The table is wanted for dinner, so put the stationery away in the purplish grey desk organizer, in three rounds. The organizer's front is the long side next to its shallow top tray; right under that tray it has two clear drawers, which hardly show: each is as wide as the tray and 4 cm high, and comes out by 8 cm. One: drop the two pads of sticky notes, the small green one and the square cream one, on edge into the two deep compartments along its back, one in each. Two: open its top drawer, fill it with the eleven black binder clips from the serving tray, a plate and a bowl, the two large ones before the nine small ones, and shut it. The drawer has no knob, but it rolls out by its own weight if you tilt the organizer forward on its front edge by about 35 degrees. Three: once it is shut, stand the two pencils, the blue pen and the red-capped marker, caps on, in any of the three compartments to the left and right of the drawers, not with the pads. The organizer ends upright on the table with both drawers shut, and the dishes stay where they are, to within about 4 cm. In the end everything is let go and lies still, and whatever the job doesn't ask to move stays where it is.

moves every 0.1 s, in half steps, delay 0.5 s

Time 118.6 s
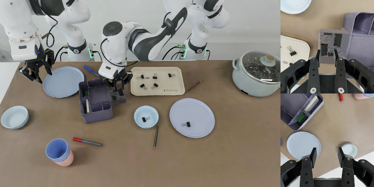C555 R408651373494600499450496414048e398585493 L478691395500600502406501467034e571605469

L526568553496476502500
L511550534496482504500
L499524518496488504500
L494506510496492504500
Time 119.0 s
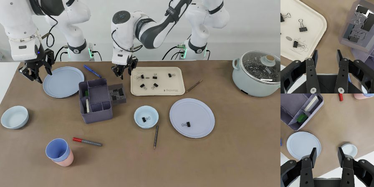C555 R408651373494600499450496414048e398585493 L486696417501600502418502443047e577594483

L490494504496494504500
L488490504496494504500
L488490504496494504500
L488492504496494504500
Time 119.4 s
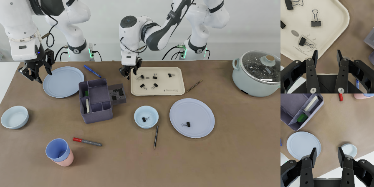C555 R408651373494600499450496414048e398585493 L492708426501600502424502435047e579592488

L492494504
L496496504
hold
hold
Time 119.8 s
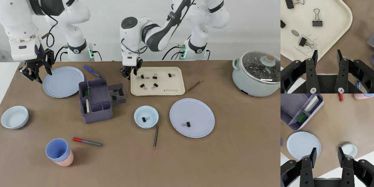C555 R408651373494600499450496414048e398585493 L492709426501600502425502434047e579592488

hold
hold
hold
L512504492
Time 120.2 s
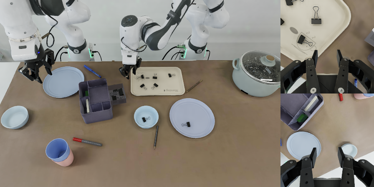C555 R408651373494600499450496414048e398585493 L490708427500600500427500432047e580591489

L527506487
L559514470
L590518455
L598530454
L594538458
L561544474
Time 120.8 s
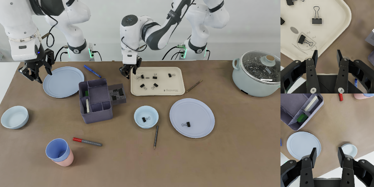C555 R408651373494600499450496414048e398585493 L491708427500600500427500432047e580591490

L532548489500506500500
L512542498500508500500
L502538498500508500500
L498530494500508498500
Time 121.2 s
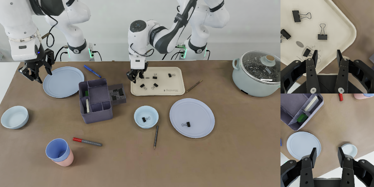C555 R408651373494600499450496414048e398585493 L502711421500600500429500430047e582590490

L496522490502508498500
L494516488500508498500
L495514486500508498500
L495514486500508498500
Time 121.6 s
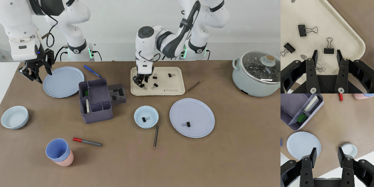C555 R408651373494600499450496414048e398585493 L508717420499600500429499429047e583590490

L495514486500508498500
L494512488500508498500
L492508488
L494504490500504500460
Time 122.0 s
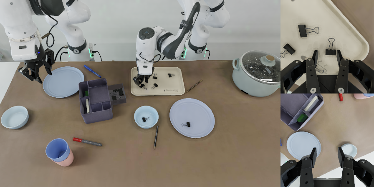C555 R408651373494600499450496414048e398585493 L508719421499600500429500430047e583590489

L494500492500502500460
L498498496500500500460
L502496502502500500473
L502496502502500500476
L502496504502500500476
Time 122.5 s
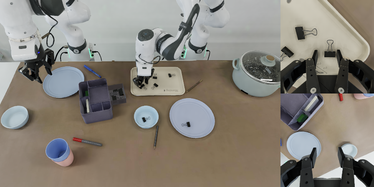C555 R408651373494600499450496414048e398585493 L508720420500600500427500432046e582591488

L502496504502498500476
L502496504
L502496504
L502496504
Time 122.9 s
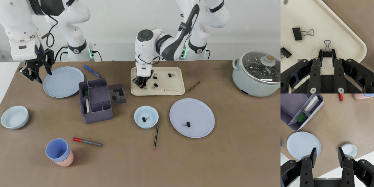C555 R408651373494600499450496414048e398585493 L507720419500600500426500432024e582591487

L502496504
L502496504
L502496506
L502496506
L502496504
L502496504
L502496502
L502496502
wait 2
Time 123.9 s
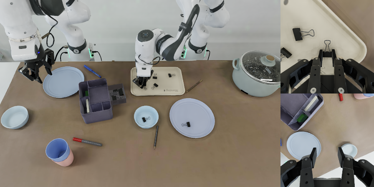C555 R408651373494600499450496414048e398585493 L507720419500600500426500432024e582591487

hold
hold
hold
hold
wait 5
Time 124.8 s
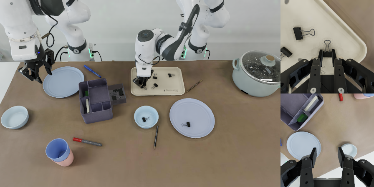C555 R408651373494600499450496414048e398585493 L507720419500600501427500432024e582591487

L500488502
L500474502
L486438491
L473406481
L442384458
L418378441
L395392426
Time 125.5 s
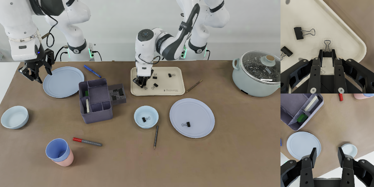C555 R408651373494600499450496414048e398585493 L508719419500600501427500432024e583591488

L379412415
L368452407502496498490
L362488399502494496490
L374524403500492496490
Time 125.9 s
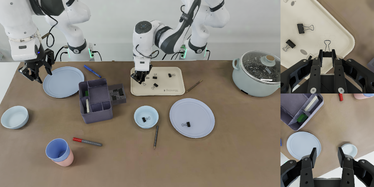C555 R408651373494600499450496414048e398585493 L504706417500600500427500432024e583590490

L387544408500492496490
L423554427500492496490
L450552446498494496490
L473538461496494494490
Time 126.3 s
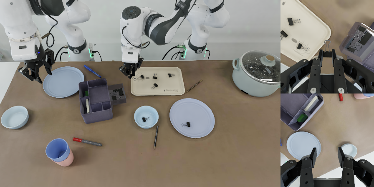C555 R408651373494600499450496414048e398585493 L490687409498600500425499433024e580593485

L489524470494494494490
L495516476494494494490
L497514476494492494490
L497524478494494494490
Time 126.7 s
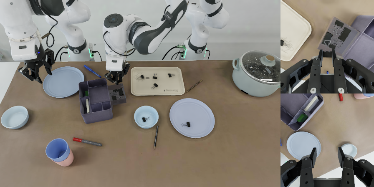C555 R408651373494600499450496414048e398585493 L476690400498600502426500433024e571602472

L497534478494494494490
L493544482494494496490
L493552484496494496490
L491550484494496498490
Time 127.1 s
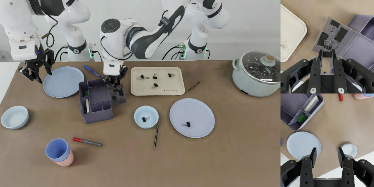C555 R408651373494600499450496414048e398585493 L474692399498600503426500433024e569605470

L491548484494496500490
L491536484494496500490
L495528486494496500490
L497522486494496500490
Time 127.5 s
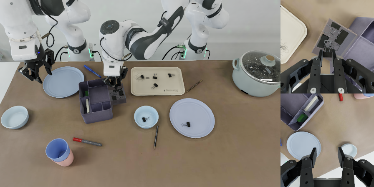C555 R408651373494600499450496414048e398585493 L474694398500600502426501432024e568606469

L497518486494496500490
L497518486494496498490
L497518486494496498490
L496518490
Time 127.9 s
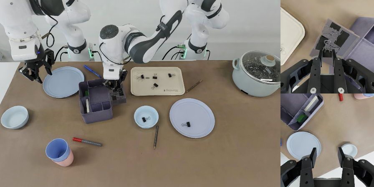C555 R408651373494600499450496414048e398585493 L474698398500600503427502432024e567607468

L494514494
L496508496
hold
hold
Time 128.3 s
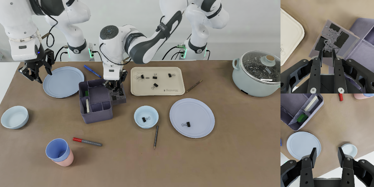C555 R408651373494600499450496414048e398585493 L474699397500600502427501432024e567607468

L500496498
L500496500
L500496500
L500496500
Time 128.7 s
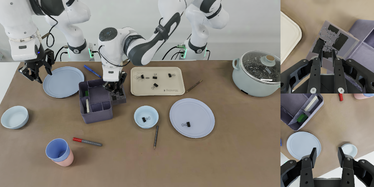C555 R408651373494600499450496414048e398585493 L473701396501600500428501431024e566608467

L500496500
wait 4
L502500502500500500514
L502500502500500500509
L502484502500500500509
L502468502
L510444508500504500500
L517424519502508500500
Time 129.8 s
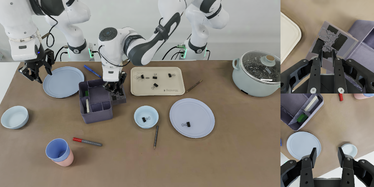C555 R408651373494600499450496414048e398585493 L473701396500600500428500431024e566608467

L544438552502524500500
L569460581504538500500
L602496614506552500514
L627522635506560500514
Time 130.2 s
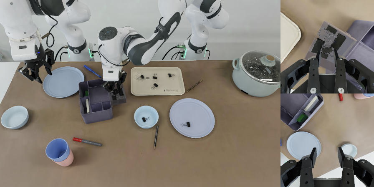C555 R408651373494600499450496414048e398585493 L473699395500600499428500431033e567608468

L642540646504564502513
L650550650500566502500
L652554648498566502500
L652556646498564502500
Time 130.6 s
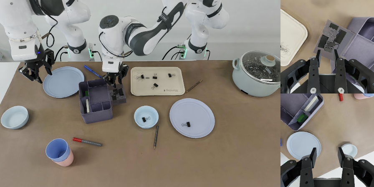C555 R408651373494600499450496414048e398585493 L476691400501600498421500439034e570603473

L643552634498560502500
L633548621496556502500
L612538600496548502500
L591532586496540504500
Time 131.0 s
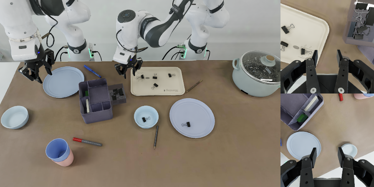C555 R408651373494600499450496414048e398585493 L491696418500600501406501467047e581592488

L566520565496530504500
L546514546498522504500
L529506527498514504500
L517504517500508506500
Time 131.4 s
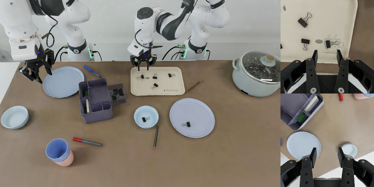C555 R408651373494600499450496414048e398585493 L510703436501600502400501497047e589586507

L510502510500504506500
L508502508502504506500
L508500508502504506500
L506500508502504506500
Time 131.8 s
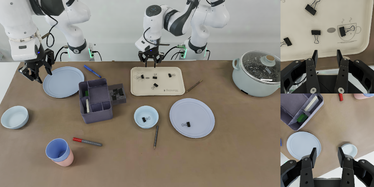C555 R408651373494600499450496414048e398585493 L519707445503600500401503511047e593586518

L508500506
L506498506
L504498504
hold
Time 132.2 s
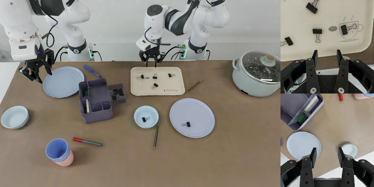C555 R408651373494600499450496414048e398585493 L520707446502600500401502513047e594586520

hold
hold
hold
hold
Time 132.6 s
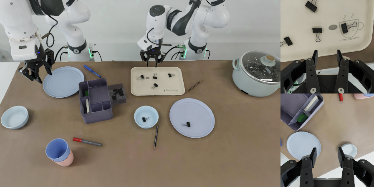C555 R408651373494600499450496414048e398585493 L520707447500600501401500514047e595586521

hold
hold
hold
hold
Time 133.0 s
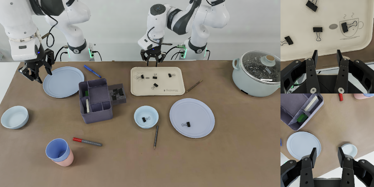C555 R408651373494600499450496414048e398585493 L521707447500600500401500514047e595586522

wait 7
L502506488
L509508476
L520518449
L533524427
L531538429
L524546441
L511550462
L503548478
L501538486
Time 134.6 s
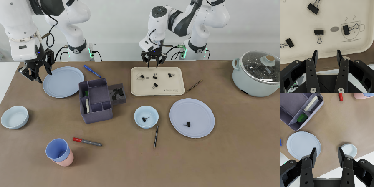C555 R408651373494600499450496414048e398585493 L522708444499600501401499514047e595586520

L500530490496502496500
L502516490496500496500
L504506492496500496500
L506500492494500494500
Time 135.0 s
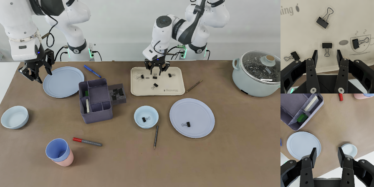C555 R408651373494600499450496414048e398585493 L526715437498600501401498513047e592585512

L506498492494500494500
L504496492494500496500
L504496492496498496500
L504498494
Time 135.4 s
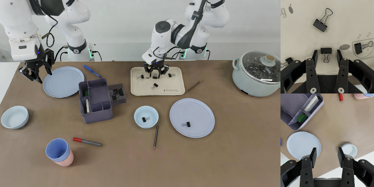C555 R408651373494600499450496414048e398585493 L525720437498600502401497514047e590586508

L502498496
L500496498498498498460
L498496500498500500460
L498496500500500500460
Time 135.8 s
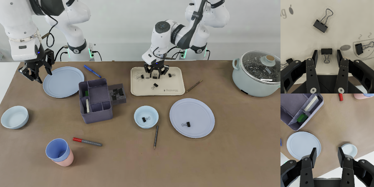C555 R408651373494600499450496414048e398585493 L525720436499600502401498515047e590586507

L500498502500500500473
L502500502500500500476
L502500502500500500476
L502500502500500500476
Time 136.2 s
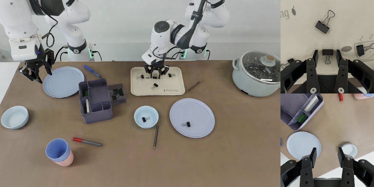C555 R408651373494600499450496414048e398585493 L526720436500600500401500514036e590586507

hold
hold
hold
hold
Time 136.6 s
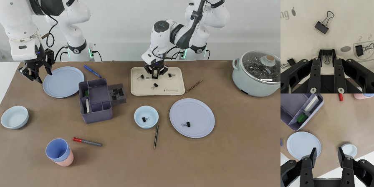C555 R408651373494600499450496414048e398585493 L526720436500600500401500514024e590586508

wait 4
L500482500
L500464500
L481436483500514500490
L459410468500526500490
L422400439502550500490
L395404416502568500490
L374416399504580500490
L358432390506584498490
L348450384508588498490
L343460378510588498490
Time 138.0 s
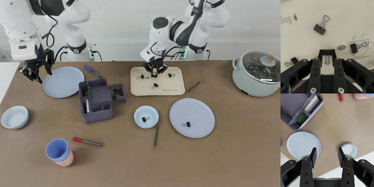C555 R408651373494600499450496414048e398585493 L523713433500600499402500520024e590586509

L343472378510588498490
L345482376510588498490
L358500388508580498490
L370516397508572498490
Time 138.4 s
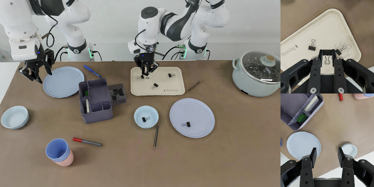C555 R408651373494600499450496414048e398585493 L508696420500600496416502554024e588587502

L397536420508556498490
L418548437506544498490
L446556458506528498490
L467560475504518498490
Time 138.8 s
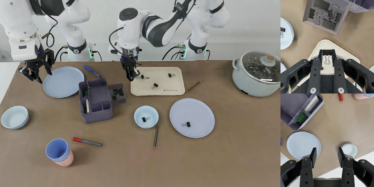C555 R408651373494600499450496414048e398585493 L488689404500600497447503584024e579595482

L483554485504510498490
L490546490502508498490
L490532490500508500490
L488522490500508502490
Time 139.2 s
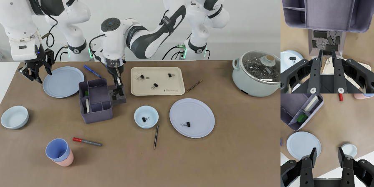C555 R408651373494600499450496414048e398585493 L475692394500600499470501596024e570606468

L492520488498508502490
L497522486500506500490
L499526484500506500490
L503528482500506500490
